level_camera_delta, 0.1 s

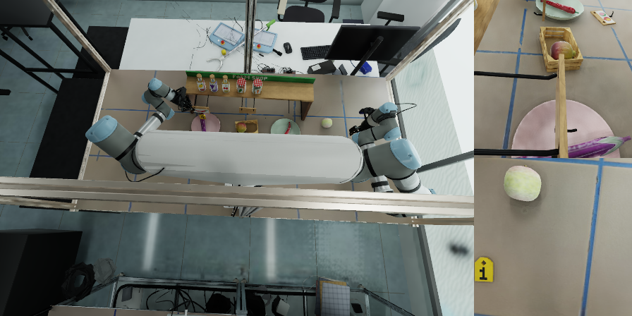R 788 1314 558, -4 100 -5, 100 4 6, 88. L -322 1330 762, 64 76 -12, -7 -10 -99, 7. Camera 1540, -1 96 29, 100 1 0

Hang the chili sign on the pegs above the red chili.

L499497490500500500493
